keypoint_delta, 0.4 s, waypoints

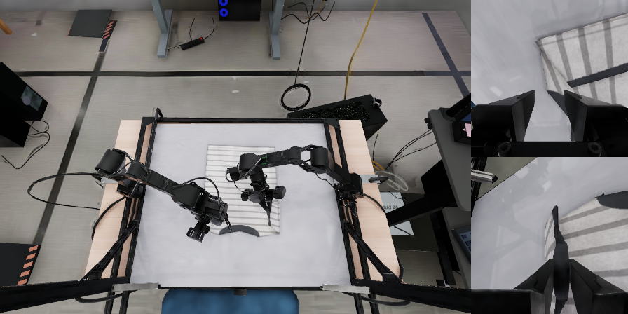R 134 967 214, 32 63 -70, -85 52 8, 12. L -100 975 149, 18 94 -28, 38 19 90, 34. Camera 1035, 0 91 42, 100 0 0

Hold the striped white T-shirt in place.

R499502500514489498484508502 L494514477503501529513507515
